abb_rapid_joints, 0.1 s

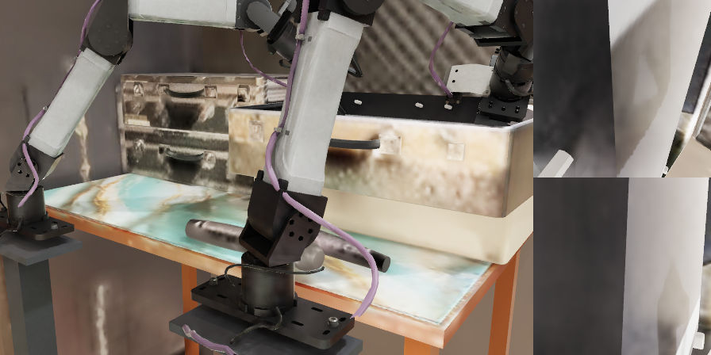R joints -27 105 87 -27 -38 -110, 482 -397 224, 77 31 -55, 58 2 82, 90. L joints -44 124 120 -32 -13 -114, 465 -120 252, 72 -38 -58, 62 -4 79, 89. Camera -444 -614 309, 77 59 -22, 61 -79 0
T_ROB_R: MoveAbsJ [-26.5,105.3,86.8,-26.6,-38.4,-110.2], vmax, fine, tool0;
T_ROB_R: g_MoveTo 89.5;
T_ROB_L: MoveAbsJ [-44.1,124.3,120.2,-32.4,-13.1,-114.0], vmax, fine, tool0;
T_ROB_L: g_MoveTo 89.1;

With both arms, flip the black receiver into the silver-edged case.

T_ROB_R: MoveAbsJ [-27.0,106.3,89.9,-41.7,-38.7,-110.1], vmax, fine, tool0;
T_ROB_R: g_MoveTo 89.6;
T_ROB_L: MoveAbsJ [-43.2,127.1,123.4,-39.4,-15.4,-116.1], vmax, fine, tool0;
T_ROB_L: g_MoveTo 89.4;
